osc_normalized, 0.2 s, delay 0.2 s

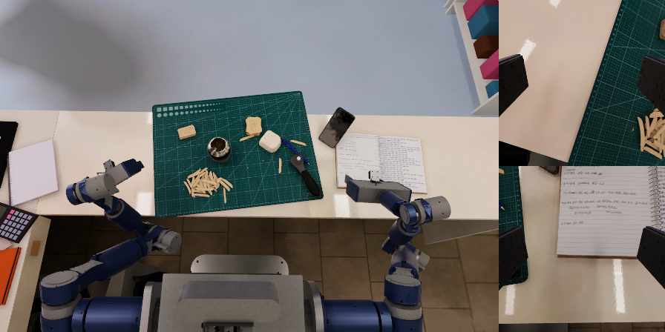R 394 -400 121, 54 2 -84, -3 -100 -4, 86. L 411 363 116, 48 -4 -88, 43 -86 28, 86. Camera 70 -22 1127, 34 -1 -94, 1 -100 2

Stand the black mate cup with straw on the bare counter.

[0.000, 0.000, 0.000, 0.000, 0.000, 0.000, -1.00, 0.193, -0.261, 0.068, 0.052, 0.030, -0.180, -1.00]
